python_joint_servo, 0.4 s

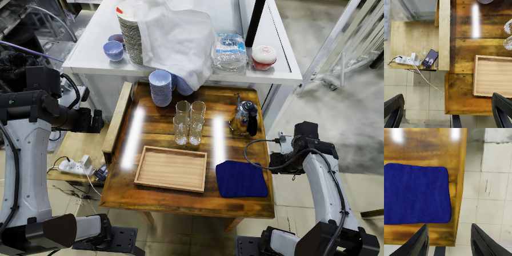R joints -11 73 59 -62 -5 -12, 253 -313 146, 26 5 -97, 4 -100 -4, 49. L joints 14 76 97 -83 6 11, 274 332 315, 48 2 -88, 3 -100 0, 98. Camera -90 -8 852, 57 2 -82, 6 -100 2
right.servo_j([-0.191, 1.280, 1.036, -1.084, -0.094, -0.214])
right.gripper.move(0.049)
left.servo_j([0.242, 1.335, 1.700, -1.450, 0.096, 0.188])
left.gripper.move(0.098)

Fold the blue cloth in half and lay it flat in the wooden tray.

right.servo_j([-0.154, 1.439, 0.788, -0.745, -0.092, -0.218])
right.gripper.move(0.026)
